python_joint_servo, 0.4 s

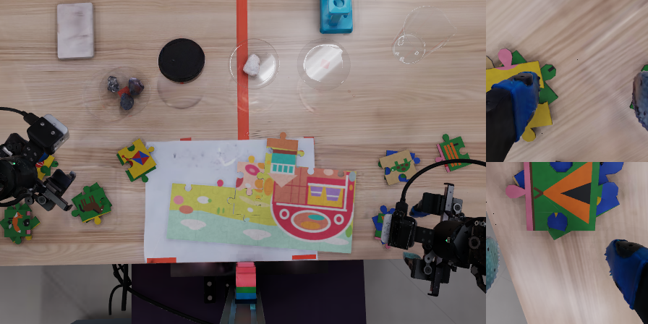R joints 5 74 -61 90 13 27 -13, 126 -273 40, 5 19 -98, 98 -20 1, 59. L joints -21 -62 55 66 -47 -29 28, 250 308 48, 22 -19 -96, -64 -77 0, 50. Camera 160 3 848, 11 0 -99, -2 -100 0
right.servo_j([0.088, 1.291, -1.070, 1.575, 0.221, 0.477, -0.218])
right.gripper.move(0.059)
left.servo_j([-0.360, -1.085, 0.962, 1.160, -0.826, -0.510, 0.484])
left.gripper.move(0.050)

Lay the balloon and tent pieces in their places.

right.gripper.move(0.058)
left.servo_j([-0.400, -1.034, 0.937, 0.844, -0.844, -0.613, 0.380])
left.gripper.move(0.058)
